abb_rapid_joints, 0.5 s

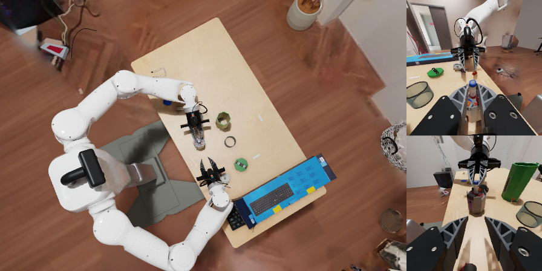R joints -24 -34 -12 -77 56 -15 49, 423 -119 69, 7 86 -51, 100 -9 0, 36. L joints 25 -61 9 -52 -64 -24 -67, 436 -10 97, -20 -92 -34, -98 22 -1, 14. Camera 388 -162 1407, 6 12 -99, 90 -43 0
T_ROB_R: MoveAbsJ [-23.6,-34.1,-11.9,-76.9,55.9,-15.3,48.7], vmax, fine, tool0;
T_ROB_R: g_MoveTo 35.6;
T_ROB_L: MoveAbsJ [24.8,-61.3,9.0,-51.9,-64.0,-24.1,-66.8], vmax, fine, tool0;
T_ROB_L: g_MoveTo 13.6;

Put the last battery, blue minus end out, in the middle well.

T_ROB_R: g_MoveTo 34.5;
T_ROB_L: MoveAbsJ [26.3,-63.2,9.0,-48.2,-64.1,-25.7,-67.8], vmax, fine, tool0;
T_ROB_L: g_MoveTo 0.0;
